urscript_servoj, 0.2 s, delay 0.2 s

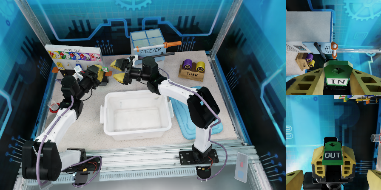R joints 37 108 79 28 -40 90, 367 111 300, 22 98 0, 0 0 -100, 73. L joints -7 68 41 27 28 -91, 375 177 302, 82 -58 0, 1 0 100, 29. Camera -183 2 945, 53 -3 -85, -5 -100 0
servoj([0.6499, 1.8825, 1.3707, 0.4972, -0.6955, 1.5633]) # right
rq_move(55) # right
servoj([-0.1237, 1.1857, 0.7116, 0.4752, 0.4939, -1.5855]) # left
rq_move(175) # left

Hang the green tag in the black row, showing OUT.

servoj([0.6829, 1.9198, 1.4295, 0.4727, -0.6167, 1.5617]) # right
rq_move(52) # right
rq_move(188) # left
